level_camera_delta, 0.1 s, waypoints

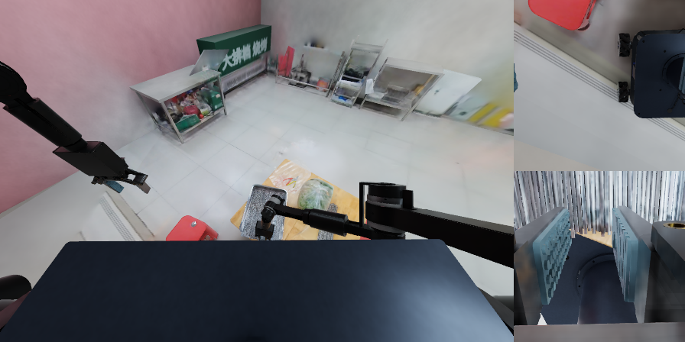R 36 946 216, -3 100 -5, 97 2 -25, 24. L -425 439 254, 0 100 -1, 100 0 -2, 84. Base. Camera 1035, 0 79 61, 100 0 0

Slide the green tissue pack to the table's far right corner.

R510480500503492504509 L500500500 B500500500
